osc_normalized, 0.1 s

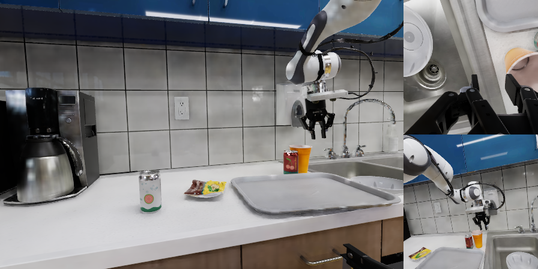R 629 -238 162, -4 -9 -99, 29 95 -10, 39. Camera -71 427 234, 97 -22 -6, -22 -97 -3

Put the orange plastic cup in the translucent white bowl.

[0.044, 0.075, 0.003, -0.008, 0.000, -0.036, 0.10]
